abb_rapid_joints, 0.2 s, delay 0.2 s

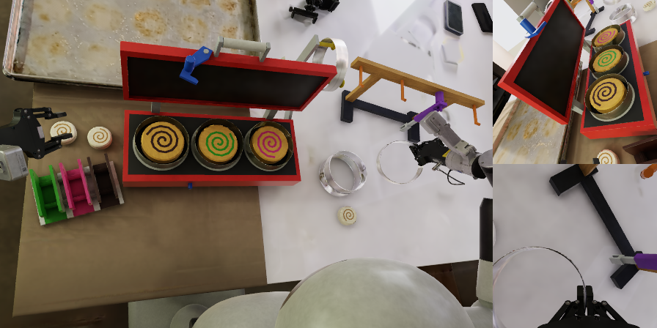R joints -52 83 67 -91 12 39 66, 426 -564 133, 53 -4 -85, 58 -72 39, 3. L joints -90 92 84 -91 -47 -17 -63, 439 339 212, 49 -74 -47, -80 -17 -57, 34. Camera 153 203 864, 29 -31 -91, -11 -95 29
T_ROB_R: MoveAbsJ [-52.3,82.9,67.1,-90.9,12.1,38.5,65.6], vmax, fine, tool0;
T_ROB_R: g_MoveTo 3.0;
T_ROB_L: MoveAbsJ [-89.6,92.4,84.1,-90.7,-46.7,-17.5,-62.9], vmax, fine, tool0;
T_ROB_L: g_MoveTo 33.5;

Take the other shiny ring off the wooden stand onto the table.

T_ROB_R: MoveAbsJ [-47.1,72.0,59.7,-83.5,19.8,48.2,67.7], vmax, fine, tool0;
T_ROB_R: g_MoveTo 0.0;
T_ROB_L: g_MoveTo 34.0;
